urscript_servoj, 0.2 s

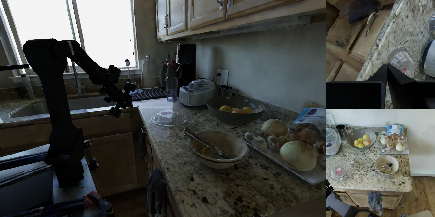R joints 45 93 54 -11 15 -69, 325 264 116, 63 27 -73, 70 22 68, 0. Camera 30 -482 397, 52 78 -36, 82 -57 -3
servoj([0.7913, 1.6269, 0.9508, -0.1847, 0.2610, -1.2092])
rq_move(255)

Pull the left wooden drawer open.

servoj([0.8443, 1.8846, 1.0635, -0.0774, 0.2943, -1.4271])
